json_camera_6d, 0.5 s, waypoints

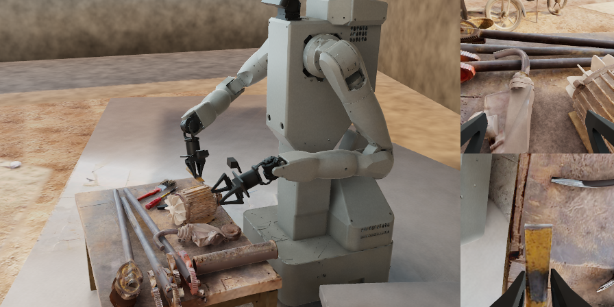R -136 90 2161, 16 99 7, -88 17 -44, 23. L -40 144 1766, -88 45 -15, -33 -33 89, 89. Camera 889, 0 -94 -34
{"right": {"position": [-0.136, 0.090, 2.161], "rotation": [0.444, -0.008, -0.896, -0.882, 0.169, -0.439], "gripper": 0.023}, "left": {"position": [-0.040, 0.144, 1.766], "rotation": [-0.346, -0.830, -0.438, -0.325, -0.332, 0.886], "gripper": 0.089}}

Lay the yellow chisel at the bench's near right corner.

{"right": {"position": [-0.129, 0.113, 2.180], "rotation": [0.459, -0.011, -0.888, -0.873, 0.176, -0.454], "gripper": 0.000}, "left": {"position": [-0.040, 0.142, 1.764], "rotation": [-0.346, -0.830, -0.438, -0.325, -0.332, 0.886], "gripper": 0.089}}
